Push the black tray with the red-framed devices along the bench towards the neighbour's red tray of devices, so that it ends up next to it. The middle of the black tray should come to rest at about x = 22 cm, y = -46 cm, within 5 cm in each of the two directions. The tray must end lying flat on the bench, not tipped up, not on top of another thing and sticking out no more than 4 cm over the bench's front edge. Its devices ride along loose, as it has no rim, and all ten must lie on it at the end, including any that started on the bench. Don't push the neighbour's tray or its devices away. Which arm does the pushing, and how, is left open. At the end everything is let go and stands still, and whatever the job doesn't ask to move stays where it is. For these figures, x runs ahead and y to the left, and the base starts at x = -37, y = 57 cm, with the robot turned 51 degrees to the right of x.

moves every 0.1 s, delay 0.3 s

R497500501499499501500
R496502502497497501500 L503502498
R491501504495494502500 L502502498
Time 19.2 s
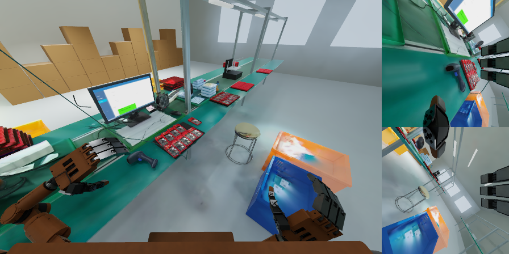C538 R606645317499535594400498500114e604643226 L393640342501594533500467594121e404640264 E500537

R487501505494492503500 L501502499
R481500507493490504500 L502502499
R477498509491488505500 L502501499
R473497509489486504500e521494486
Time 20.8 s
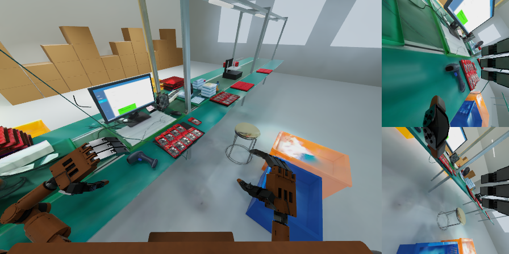C538 R565638333447574542423479440114e629635216 L393640342501594533500467594121e404640264 E500537

R470501514494482488500
R471503516495481486500
R471503516495480486500
R471502515496479484500e500502525
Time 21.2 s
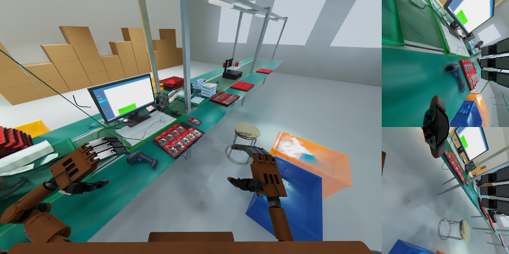C538 R552638338452585521438484423114e635634223 L393640342501594533500467594121e404640264 E500537

R469498512498478483500e507497540
R470495507501478481500
R472492504502477480500
R482493503503481481500
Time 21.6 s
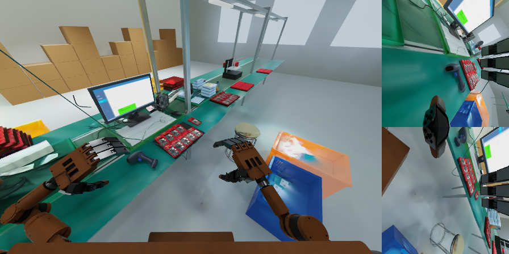C538 R539637345471596506460494408114e641631239 L393640342501594533500467594121e404640264 E500537

R492494504504486483500
R497497502503490488500
R499497502502494492500e506480521
R501500503501498496500e501494506
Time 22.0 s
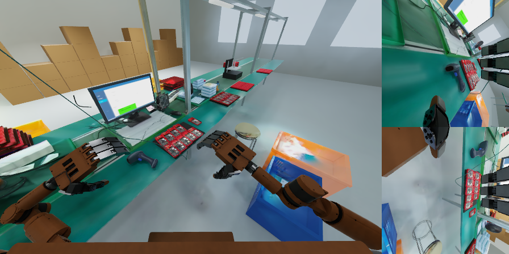C538 R529634345498600507489507401114e651618267 L393640341501594533500467594121e404640264 E500537

R501502501
R503503502
R503503503
R503502503
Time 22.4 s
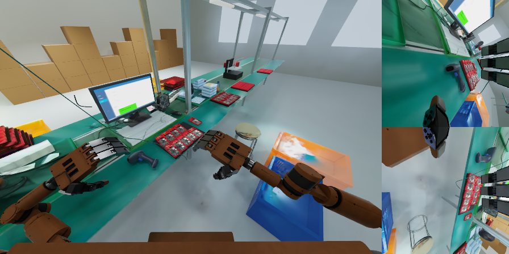C538 R528633344504599510496510401114e654611275 L393640342501594533500467594121e404640264 E500537

R503502502
R502502501
hold
hold
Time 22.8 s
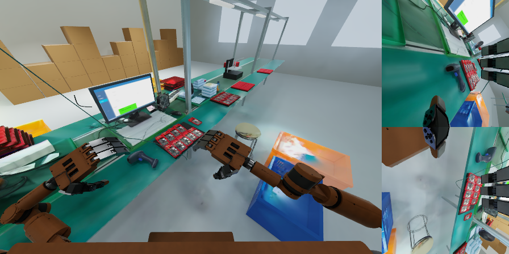C538 R528633344504599510496510401114e654611275 L393640342501594533500467594121e404640264 E500537

B504498505
B508496510
B512494516
B514492517
B515491521
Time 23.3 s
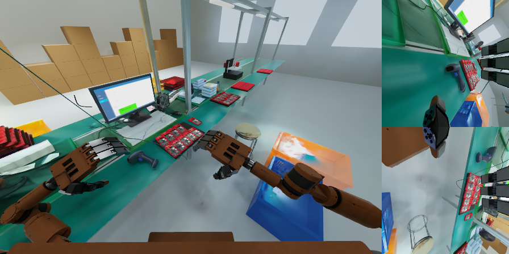C538 R528633345504599509496510401114e654611277 L393640342501594533500467594121e404640264 E500537

B515490522
B515490523
B516490523
B516491523
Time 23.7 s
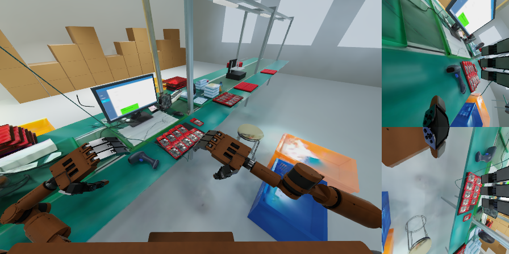C537 R528631345504599509498510400114e654609278 L392638340500594533498467594121e405638262 E500537

B516491524
B516491523
B515491524
B515490524
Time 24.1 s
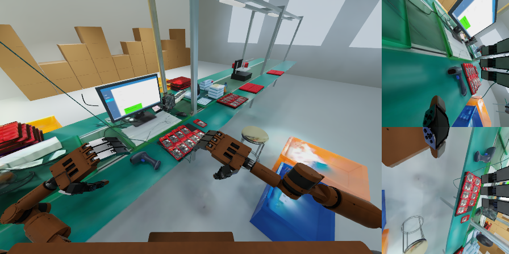C538 R526636343504599509497510400114e653614276 L391642338500594533498467594121e403643261 E500537

B515490524
B515490523
B515491523
B516491523
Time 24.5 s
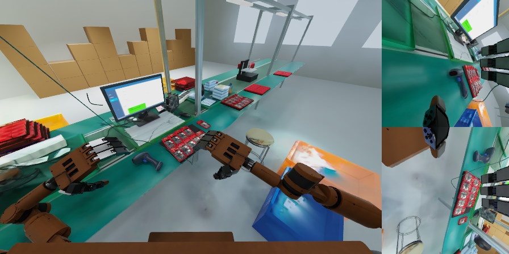C538 R527633343504599509497510400114e654610276 L392639338500594533498467594121e404639260 E500537

B515491523
B516491523
B515490523
B515490524
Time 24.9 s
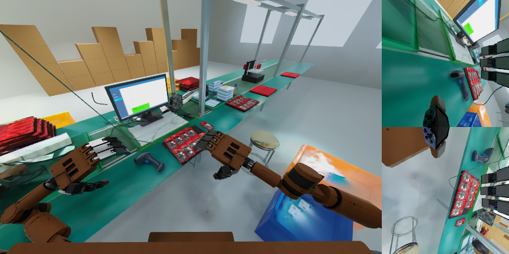C538 R527633343504599509497510400114e653611276 L392640338500594533498467594121e404640260 E500537

B515490524
B515490524
B516491524
B516491523
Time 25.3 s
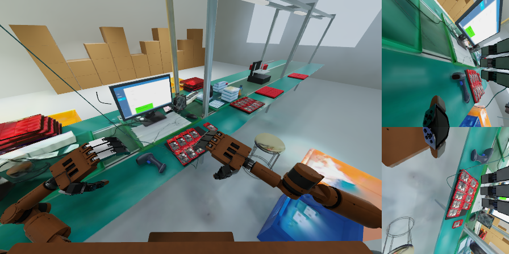C537 R529632345504599509498510400114e656610279 L394639339500594533498467594121e406639262 E500537

B516491523
B515490523
B515490524
B515490523
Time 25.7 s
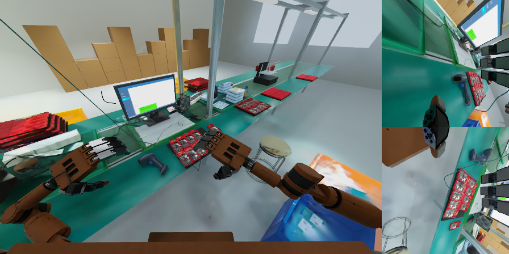C537 R527630344504599509498510400114e654608278 L391636338500594533497467594121e404637260 E500537

B515491524
B515491523
B515491523
B515490524
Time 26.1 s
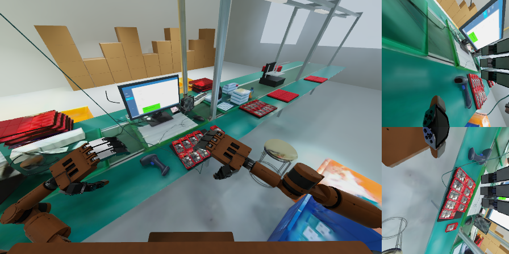C538 R532631348504599509497510400114e658609281 L397637344501594533499467594121e409638266 E500537

B515490524
B515490524
B515490523
B515490523
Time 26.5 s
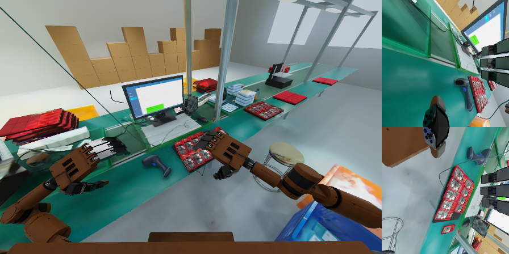C537 R527633346504599509497510400114e654610279 L392639340500594533498467594121e404639263 E500537

B515491523
B515491523
B515491523
B515490524
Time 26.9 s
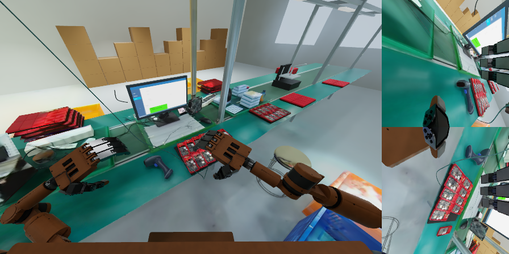C537 R528632343504599509498510400114e655610276 L393638337500594533498467594121e406639259 E500537

B515490524
B515490524
B515490524
B515490523
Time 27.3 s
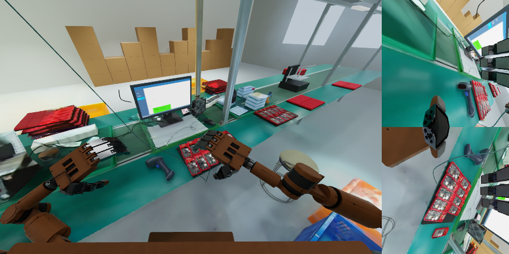C538 R528633344504599509497510400114e655610277 L393639339500594533499467594121e405639262 E500537

B515490523
B515490523
B515491523
B515491523
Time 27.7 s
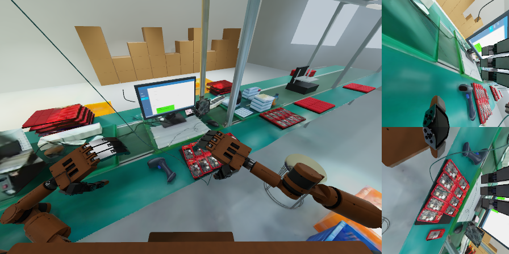C538 R527635344504599509497510400114e654613277 L392641338500594533498467594121e404642261 E500537

B515491524
B515490524
B515490524
B514490524
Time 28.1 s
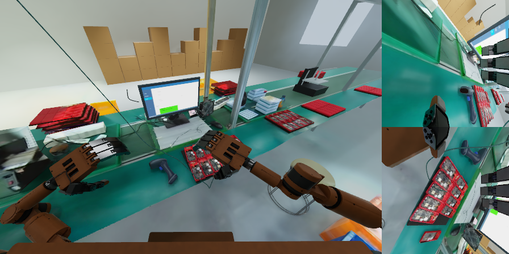C538 R525636346504599509498510400114e653614280 L390643339500594533498467594121e403643262 E500537

B514490523
B514490523
B515491523
B515491523
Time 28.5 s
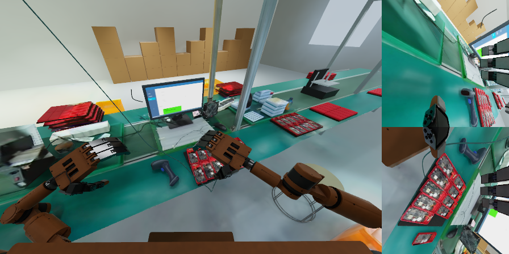C538 R526635340504599509498510400114e653613274 L391641335500594533498467594121e403642257 E500537

B515491523
B515491523
B515491524
B515491524
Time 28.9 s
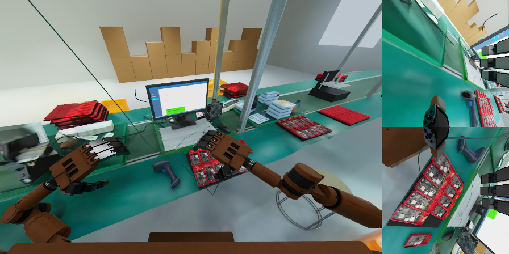C538 R530635348504599509498510400114e657613282 L395642341500594533498467594121e407642264 E500537

B515491524
B515491524
B515491523
B516491523
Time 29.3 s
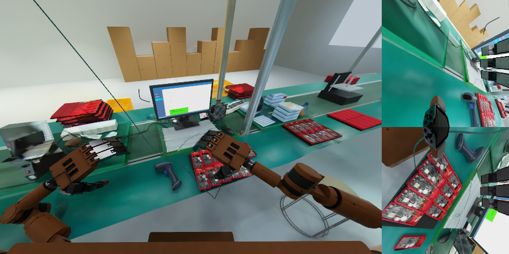C538 R526633344504599509497510400114e653611277 L391639339500594533498467594121e403639261 E500537

B516492523
B516492523
B516492523
B516492524
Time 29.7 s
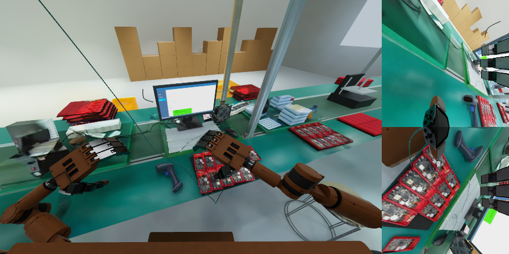C538 R528634343504599509497510401114e654611275 L393640339501594533499467594121e405640261 E500537

B516492524
B516492524
B516492523
B516492523
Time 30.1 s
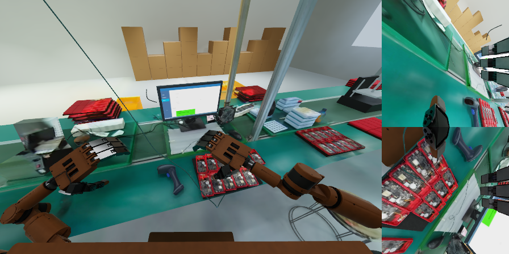C538 R530636341504599509497510400114e656614274 L395642336500594533498467594121e407643259 E500537

B516493523
B516493523
B516493523
B516492524
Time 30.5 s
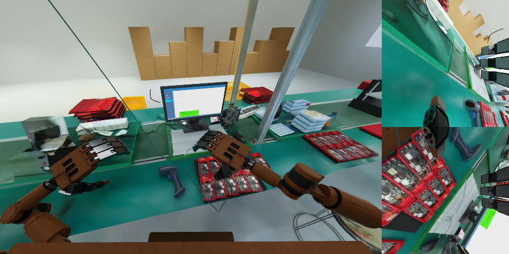C537 R529631345504599509498510400114e656609278 L394637339500594533498467594121e406638261 E500537

B516492524
B512494518
B508496512
B505498507
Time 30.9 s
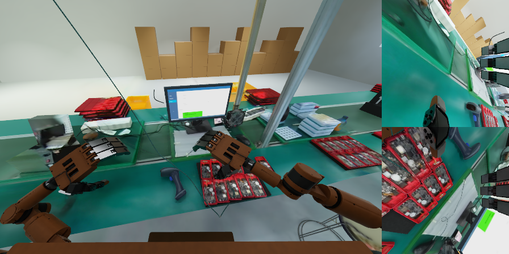C538 R526637347503599509499510400114e654615281 L391643340500594533497467594121e404644263 E500537

hold
hold
hold
hold
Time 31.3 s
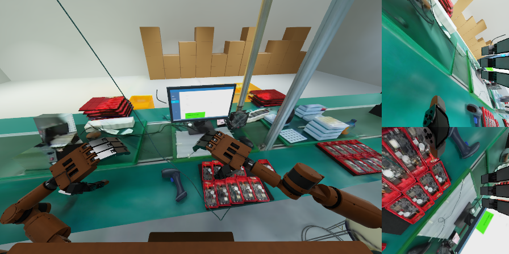C538 R528634343504599509497510401114e655612275 L393641338501594533499467594121e405641261 E500537

R509501501500501500494
R517502501499503500494
R534505502498506499500
R547506503497509499500
R557508503497511499500e522498454
